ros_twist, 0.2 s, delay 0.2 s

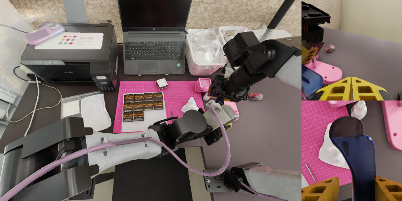R 285 -275 166, 18 -7 -98, -33 -94 0, 36. L 178 -259 187, 23 -97 -9, -96 -24 15, 0. Camera 56 0 562, 48 -3 -88, -3 -100 2

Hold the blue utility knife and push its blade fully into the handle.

right_twist: {linear: {x: 0.003, y: -0.003, z: 0.000}, angular: {x: 0.00, y: 0.00, z: 0.00}}
right_gripper: {position: 0.000}
left_twist: {linear: {x: 0.018, y: -0.009, z: -0.005}, angular: {x: 0.00, y: 0.00, z: 0.00}}
left_gripper: {position: 0.000}
